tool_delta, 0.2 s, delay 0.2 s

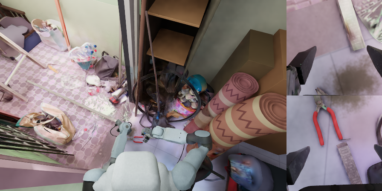R 44 1432 357, -34 93 14, 31 -4 95, 98. L -199 1461 455, -24 92 32, 66 -8 75, 75. Camera 1563, 2 87 49, 100 -2 0

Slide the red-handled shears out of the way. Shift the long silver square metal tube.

R516485545507497486499 L506518529510493488492
